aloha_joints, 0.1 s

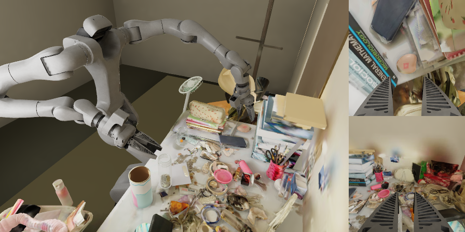R joints -163 -35 21 -164 36 -13 -29, 374 -267 240, 94 -1 -34, -1 -100 1, 39. L joints -16 28 134 -58 -9 -1 -56, 686 328 97, 24 23 -94, -84 53 -8, 79. Camera 649 -800 815, -29 77 -57, 94 35 0
[-0.271, 0.482, 2.343, -1.018, -0.163, -0.021, -0.971, 0.66, -2.840, -0.603, 0.360, -2.865, 0.629, -0.227, -0.513, 0.32]

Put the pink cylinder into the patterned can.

[-0.298, 0.499, 2.341, -1.052, -0.169, -0.016, -0.980, 0.66, -2.838, -0.600, 0.359, -2.866, 0.628, -0.228, -0.512, 0.34]
